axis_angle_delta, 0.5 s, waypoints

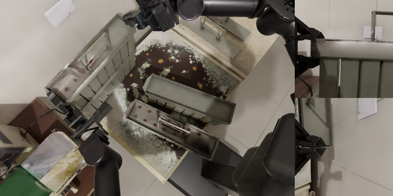R 743 -178 377, 73 -4 -68, -5 -100 0, 4. L 754 252 351, 99 -11 -1, -1 -2 -100, 42. Camera 341 192 1065, 16 -21 -96, -79 -62 0

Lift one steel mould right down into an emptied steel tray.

right position: -0.2 -0.1 -1.4; rotation: -0.85 -0.16 0.49 1.0; gripper: 0.0
left position: -0.2 -0.1 -1.2; rotation: 0.33 -0.87 0.38 0.7; gripper: 0.0
